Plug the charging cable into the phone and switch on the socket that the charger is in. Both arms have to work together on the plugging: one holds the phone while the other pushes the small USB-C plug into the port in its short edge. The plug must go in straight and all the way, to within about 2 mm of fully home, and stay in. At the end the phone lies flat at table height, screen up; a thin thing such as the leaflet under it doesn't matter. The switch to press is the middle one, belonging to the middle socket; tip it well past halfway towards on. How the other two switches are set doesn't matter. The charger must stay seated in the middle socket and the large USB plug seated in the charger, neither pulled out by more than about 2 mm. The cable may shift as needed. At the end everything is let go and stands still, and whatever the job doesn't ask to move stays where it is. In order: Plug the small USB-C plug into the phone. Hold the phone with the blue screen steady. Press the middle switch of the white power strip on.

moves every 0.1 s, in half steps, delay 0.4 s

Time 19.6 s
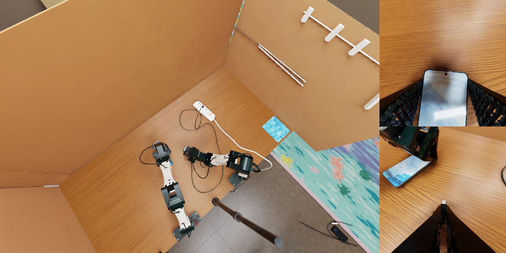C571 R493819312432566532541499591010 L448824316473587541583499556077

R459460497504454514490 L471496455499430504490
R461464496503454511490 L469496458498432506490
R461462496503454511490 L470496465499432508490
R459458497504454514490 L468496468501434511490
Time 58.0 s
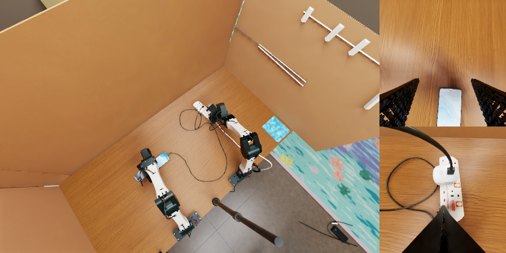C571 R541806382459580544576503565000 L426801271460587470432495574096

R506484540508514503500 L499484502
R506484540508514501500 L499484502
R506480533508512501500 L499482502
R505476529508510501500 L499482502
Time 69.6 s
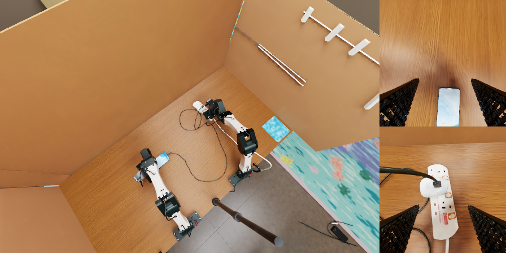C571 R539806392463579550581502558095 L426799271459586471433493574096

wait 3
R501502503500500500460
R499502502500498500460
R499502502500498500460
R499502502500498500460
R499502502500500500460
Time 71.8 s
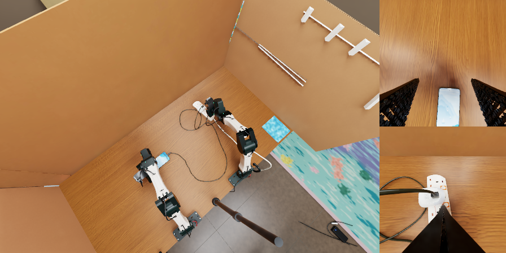C571 R537805397460572557581499559000 L426799271459586471433493574096

R501550504
R501552503492502497500
R502548501492502497500
R502542501494502498500
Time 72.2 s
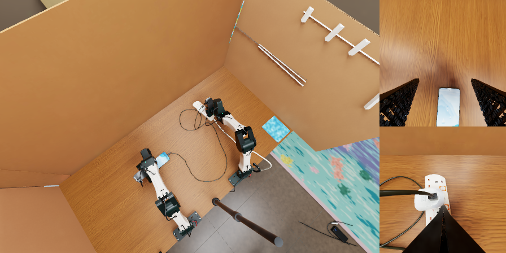C571 R536807399459571558581499559000 L426799271459586471433493574096

R502536501
R503536499494502498500
R503538497492502497500
R503538497492502497500
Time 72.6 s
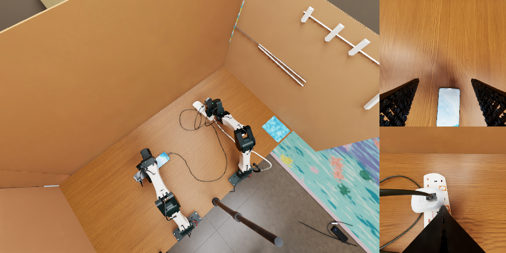C571 R536810399459571558581499559000 L426799271459586471433493574096

R503534497492502497500
R503526497
R503524497
R503524497
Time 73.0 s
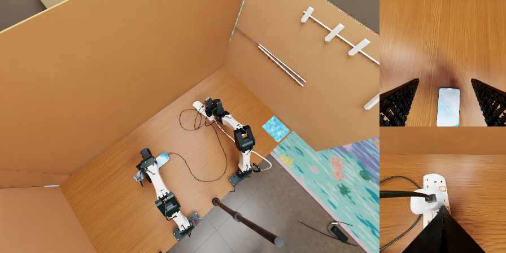C571 R536810400459571558581498559000 L426799271459586471433493574096

R503524497
R503524497
R503522499
R503514499
R501510498
R501508498
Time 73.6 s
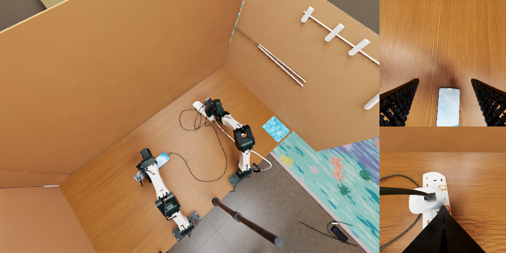C571 R536812399459571557581499559000 L426799271459586471433493574096

R501508498
R501508498
R501508498
R501508498
R501508498
R500508500
R498504499
hold
R497492501
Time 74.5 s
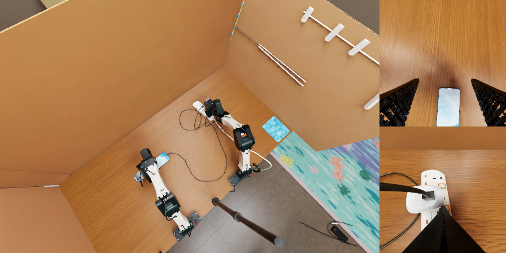C571 R537813399460572557581499559000 L426799271459586471433493574096

R497488503
R497488503
R495488503
R493490502504498501500
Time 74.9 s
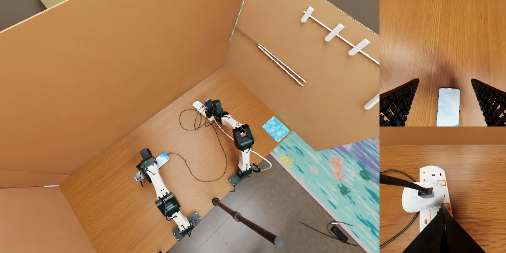C571 R537815399461573555581499558000 L426799271459586471433493574096

R493494502503496503500
R493498502
R494500500501496503500
R494502500
R494506500499496502500
R494510498
R494514498
R495518496497496501500
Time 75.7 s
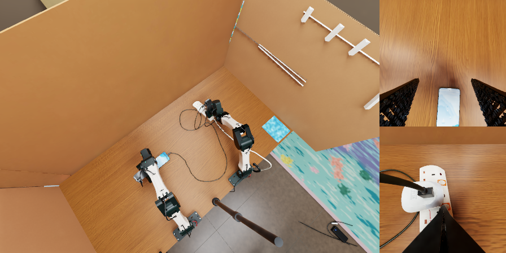C571 R537816399461574555581500558000 L426799271459586471433493574096

R496522494496496501500
R497528491494496498500
R497532491492498497500
R497536489491498497500
R500540487491498497500
R500500500500500500500
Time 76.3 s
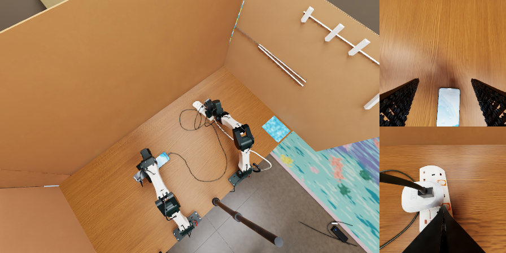C571 R537816399460573555581500559000 L426799271459586471433493574096

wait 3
R499482502504500501500
R496462505508500503500
R502456494504500501500
R506452483498500499500
R509446478496500499500
R508442482500500500500
R504440489504500501500
R501440496508500503500
R501436496508500503540
R502434494508500503540
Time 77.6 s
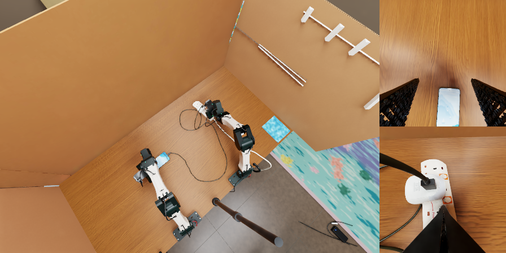C571 R538816396462578551581501558000 L426799271459586471433493574096

R502432494508498503540
R501430496508500503540
R500432500509500503540
R497434508513500504527
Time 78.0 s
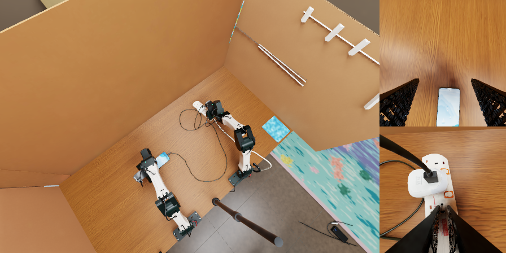C571 R539816393463580547581503558028 L426799271459586471433493574096

R496434511513498504512
R497436509513500504500
R496436511515500505500
R496434513515500505500
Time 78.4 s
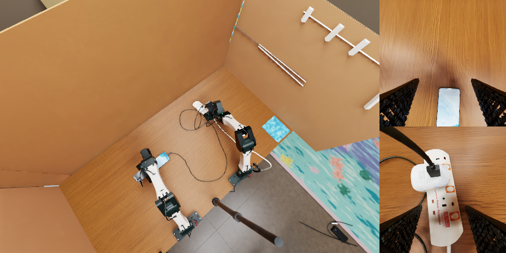C571 R540815391465582544581503558088 L426799271459586471433493574096

R496434513515500505500
R496434513515498505500
R496434513515500505500
R496434513515500505500
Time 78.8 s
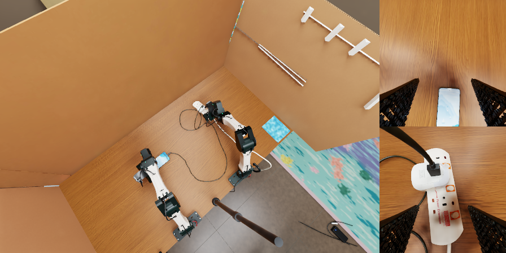C571 R540815390465583544581504558095 L426799271459586471433493574096

R496434513515498505500
R496434513515498505500
R496434513515500505500
R496434513515500505500
R496434513515500505500
R496434513515500505500
R496434513515498505500
R496442511513498504500
R497462509509500503500
R497480508
R498482506
R498482506
R498482506
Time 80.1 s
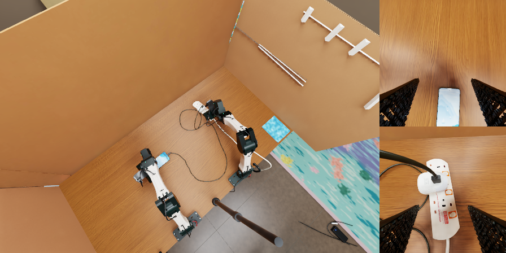C571 R540809391463580547581503558095 L426799271459586471433493574096

R498482506
R498484506
R498484506
R498486506
R498488506
R498488506
R498488506504500499460
R498488506504500499460
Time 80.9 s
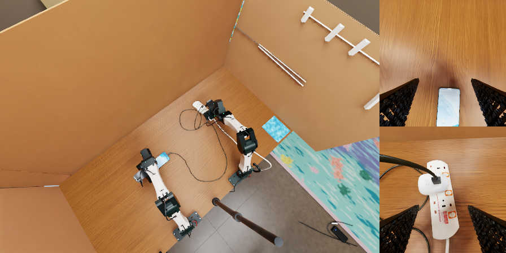C571 R540809391463580548581502558095 L426799271459586471433493574096

R498488506504500499460
R500488506504500499460
R500488506504500499460
R500488506504500501475
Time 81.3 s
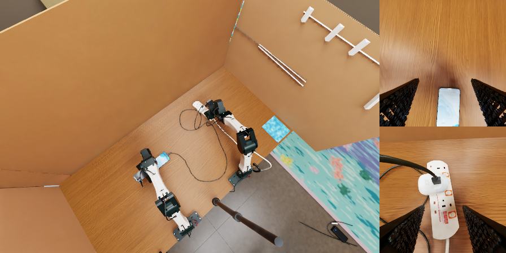C571 R540809391463580548581502558065 L426799271459586471433493574096

R500488506504500501493
R500488506
R498488506
R498490506
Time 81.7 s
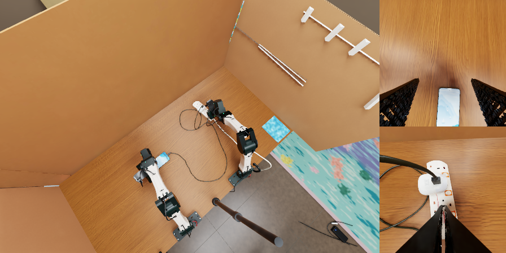C571 R540809391463580548581502558003 L426799271459586471433493574096

R491496516507498504500
R484504524511496506500
R481516525510496508500
R481532519504494506500
R484548511497494503500
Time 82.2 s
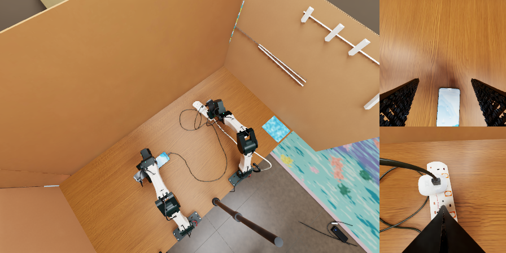C571 R540808392463579549581502558000 L426799271459586471433493574096

R488562504494494500500
R490564505494496500500
R490560505494496500500
R491560501492496499500
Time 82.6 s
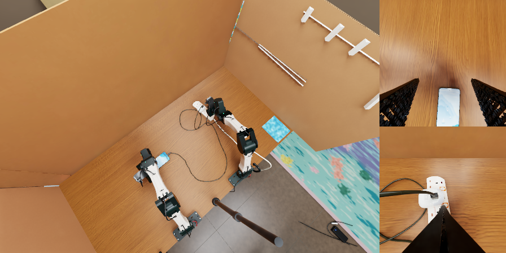C571 R537803398459571558581499559000 L426799271459586471433493574096

R494564500490496499500
R494562500491496497500
R494556498492496497500
R494550498492496497500
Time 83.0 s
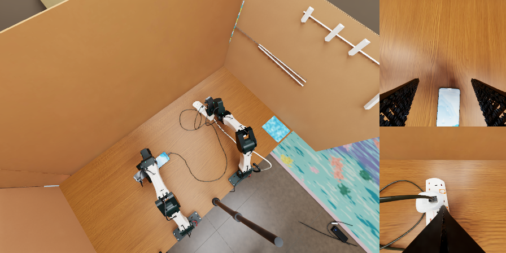C571 R536805400458569559581499559000 L426799271459586471433493574096

R495546496492496497500
R497548495491496497500
R497548495491496497500
R497548495490496499500
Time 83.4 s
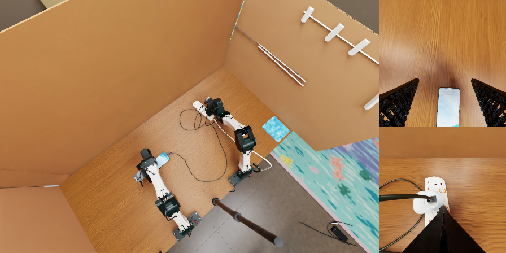C571 R536807400458569559581499559000 L426799271459586471433493574096

R496548494490496499500
R496548494491496497500
R497548495491498497500
R497548495491498497500
R497548495491498497500
R497548495491498497500
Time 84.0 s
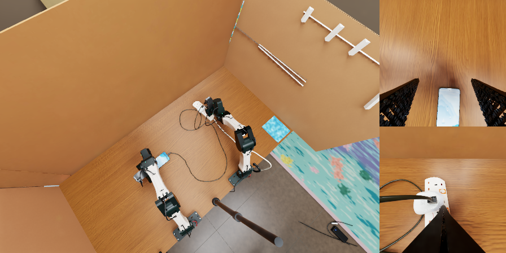C571 R536807400457569559580499559000 L426799271459586471433493574096

R497548495491498497500
R499540497492498497500
R498522499
R497504501
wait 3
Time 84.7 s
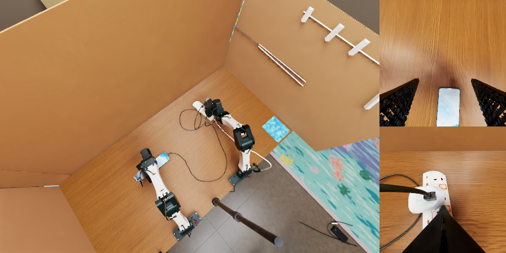C571 R536812400458571556580500559000 L426799271459586471433493574096

R499504497
R499504497
R499504497
R497504497
R497504497
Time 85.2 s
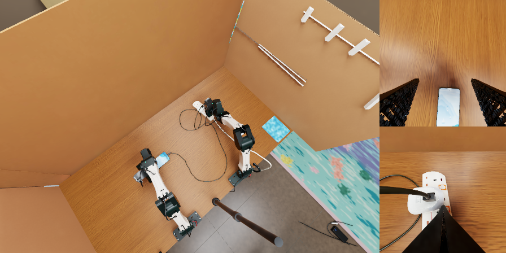C571 R536812400458571557580500559000 L426799271459586471433493574096

R499504497
R499508497
R499512496
R499516496496498499500
R499520496
R498522493
R499526491494498500500
R499524491494498500500
R497522491494496500500
R497518491
R497518491
R499522491494498498500
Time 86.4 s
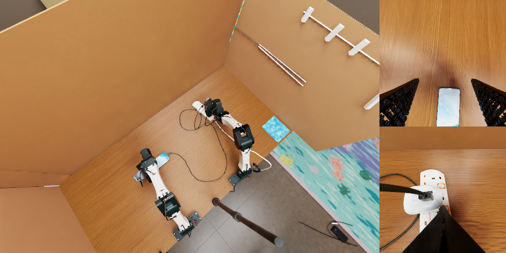C571 R536814400459572556581501559000 L426799271459586471433493574096

R499526489494498498500
R499530489494498498500
R500534487492498497500
R501540485491498497500
R501544484491498497500
R502548480489498496500
R503552478487498496500
R506556477487498496500
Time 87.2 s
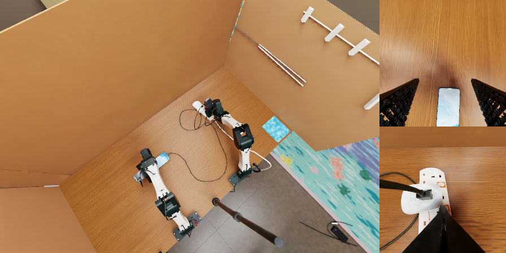C571 R536815400458572555580501559000 L426799271459586471433493574096

R506560475485498495500
R507564473484498492500
R507566471484498492500
R508570469482498492500
R509576467480498491500
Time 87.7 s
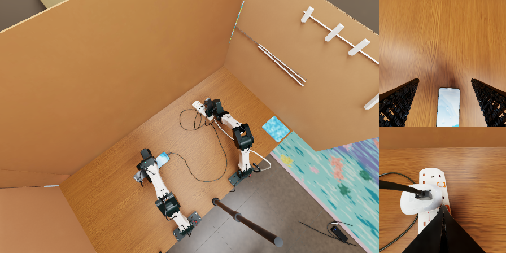C571 R536816401458572555580502560000 L426799271459586471433493574096

R500500500500500500500
R500500500
R501504496
R501504496
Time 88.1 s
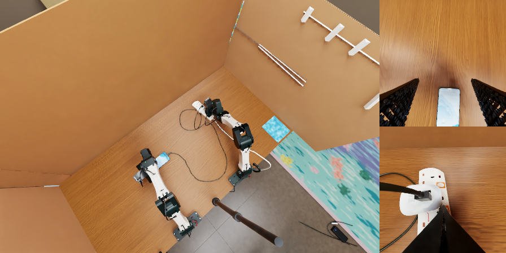C571 R536816401458572555580502560000 L426799271459586471433493574096

R501490498499504504500
R500478500500506506500
R501478498491516514500
R499478496484526522500
R500480494478534529500
R501482492475536532500
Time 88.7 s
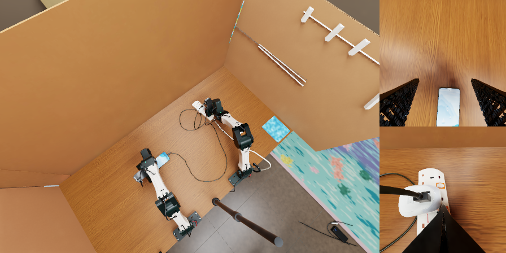C571 R536816401458572555580502560000 L426799271459586471433493574096

R499482491474536534500
R497480491474538534500
R497480491481528525500
R498480493488518517500
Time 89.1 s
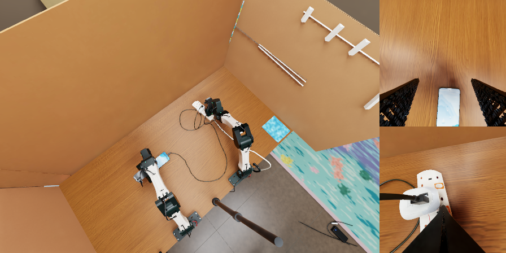C571 R536816401457573554586513550000 L426799271459586471433493574096

R500480494495510509500
R500482494496506505500
R500482494
R500480494
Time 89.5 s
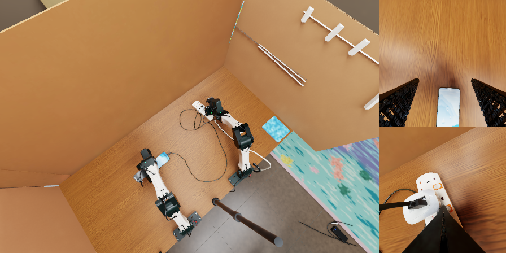C571 R535816401456573553589529534000 L426799271459586471433493574096

R500480494
R500480494
R500480494
R500480494
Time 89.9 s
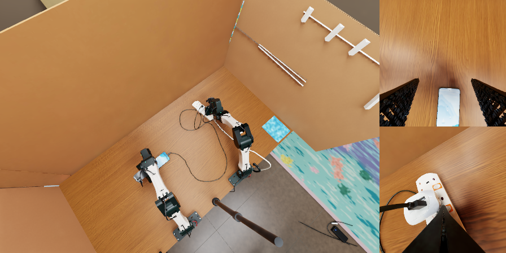C571 R535816401456573553590531532000 L426799271459586471433493574096

R500482494
R499482497
R500482500
R500482500
R500482500
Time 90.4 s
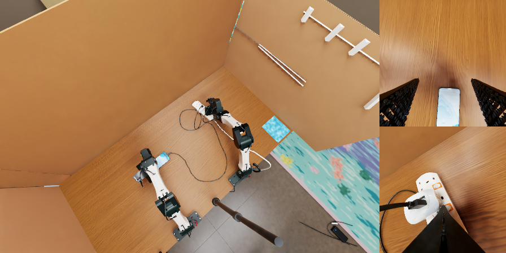C571 R536816400456574552590532531000 L426799271459586471433493574096

R500482500
R500482500
R500484500
R500490500
hold
R501504496
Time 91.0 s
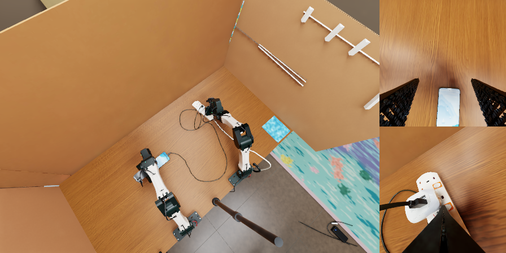C571 R536816400456573552590532530000 L426799271459586471433493574096

R501504498
R501506496
R501506498
R501506496
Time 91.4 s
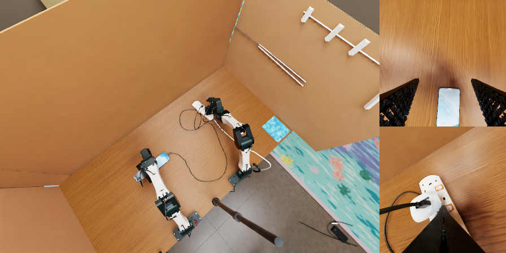C571 R535813400456572553590532531000 L426799271459586471433493574096

R503508497
R507512498499502496500
R508516496
R508522494497502495500
R508526494496502494500
R509528492496502494500
R509532492494502494500
R509536490494502494500
R509540490492502493500
R510544489492502493500
R511550487490502492500
R511554487488502492500
R511558485488502492500
R511560485488502492500
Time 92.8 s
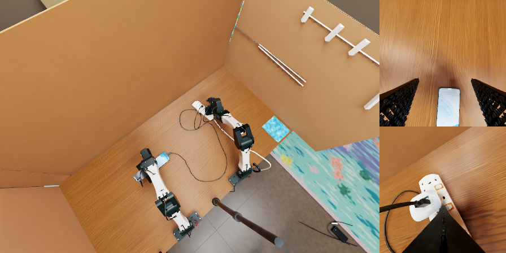C571 R536814400456573552590532530000 L426799271459586471433493574096

R511562485488502492500
R512568483486502491500
R513572481484502491500
R513576479484502491500
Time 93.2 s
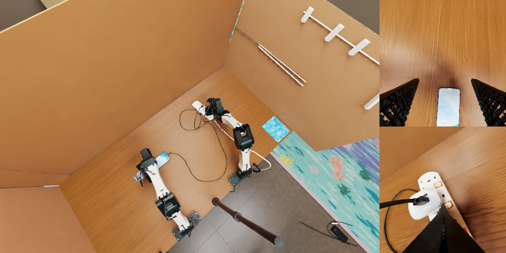C571 R536814399457574551590532530000 L426799271459586471433493574096

R513578479484502491500
R514580477482502490500
R514584475480502489500
R514584477482502490500
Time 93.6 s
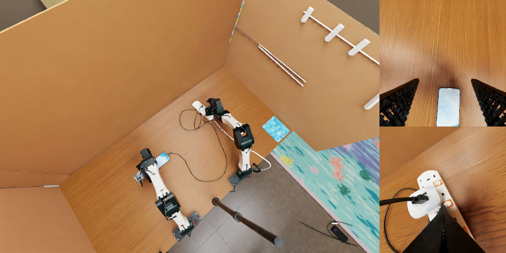C571 R536815398457575550590532529000 L426799271459586471433493574096

R513582479482502490500
R500500500500500500500
hold
hold
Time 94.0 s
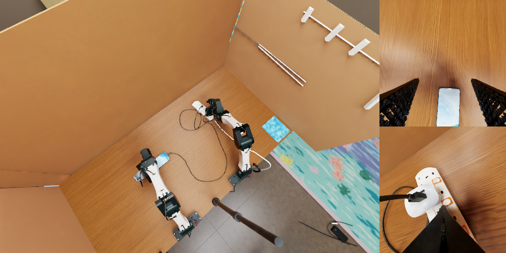C571 R536816397457576548590532529000 L425799271459586471433493574096

R501504498
R499482502504500501500
R498460506508500503500
R503454499512492496500
R508456490513482485500
R511470485514474477500
R514480484516470471500
R516482484518468470500
R518480485521466469500
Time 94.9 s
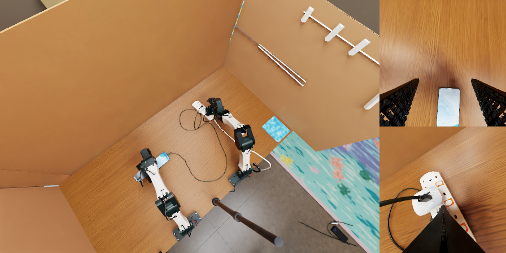C571 R537811397457575550590531530000 L425799271459586471433493574096

R518480483519466466540
R521486480518466464540
R517498487513476473540
R513506494511486480540
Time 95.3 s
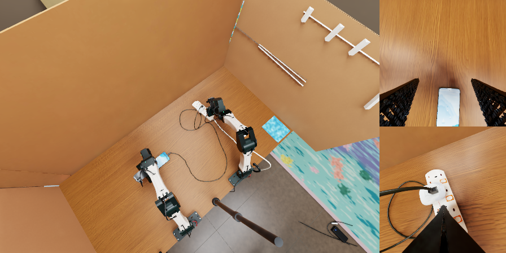C571 R538806394458577548587520544000 L425799271459586471433493574096

R510514495504492487540
R510518495501496490527
R508516496501498492512
R508516494501498492500
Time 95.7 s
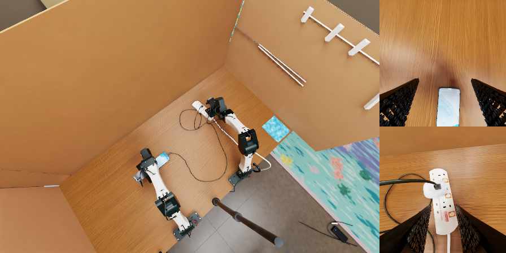C571 R539801392460578548582507557059 L426799271459586471433493574096

R508516494501498492500
R508516496501498492500
R508516496501500492500
R508514496500500494500
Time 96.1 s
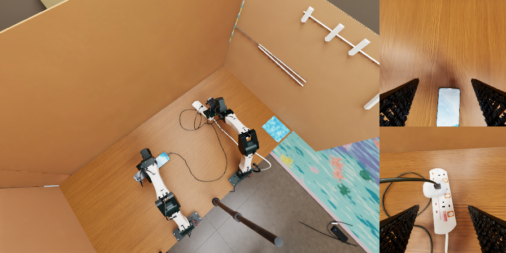C571 R539801392460578549581504559095 L426799271459586471433493574096

R508514496500500494500
R508514496500498494500
R506514496500498494500
R506514496500500494500
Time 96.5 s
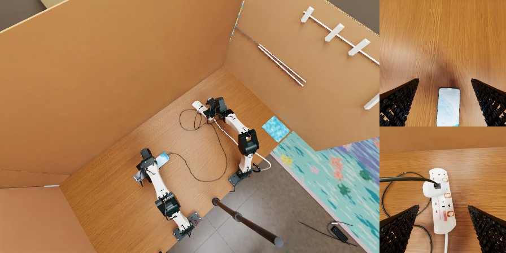C571 R539801392460578549580504559095 L426799271459586471433493574096

R506514496500500494500
R508514496500500494500
R508514496500500494500
R506514496500500494500
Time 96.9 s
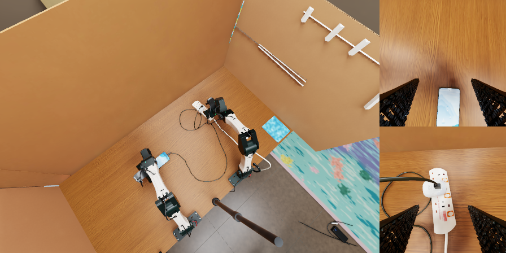C571 R539801392460578549580504559095 L426799271459586471433493574096

R506514496500500494500
R508516496500500494500
R508514496500500494500
R506516496500500494500
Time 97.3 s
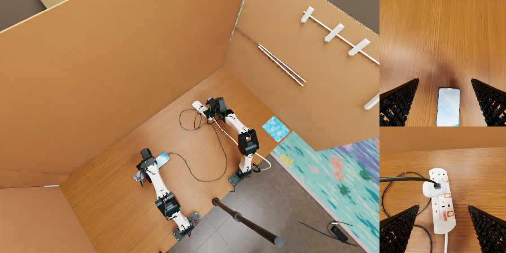C571 R539801392460578549580504559095 L426799271459586471433493574096

R506514496500500494500
R508514496500500494500
R508514496500500494500
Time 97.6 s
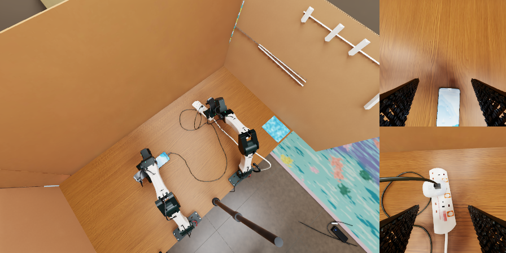C571 R539801392460578549580504559095 L426799271459586471433493574096

R508516496500500494500
R508514496500500494500
R506514496500500494500
R506516496500500494500
R506514496500500494500
R508514496500500494500
R506516496500498494500
R508514496500500494500
R506514496500500494500
R506514496500500494500
done
